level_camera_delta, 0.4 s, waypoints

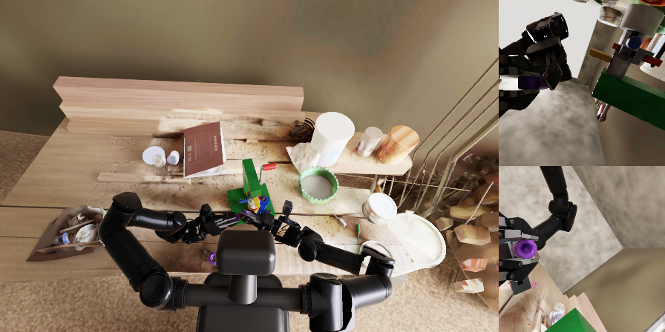R -2 1009 439, -93 -24 28, 10 56 82, 26. L -43 1025 432, 91 -40 15, -43 -85 32, 18. Camera 1276, 2 83 56, 100 -2 0

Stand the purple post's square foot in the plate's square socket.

R498500498500500500486 L500500500500500500512
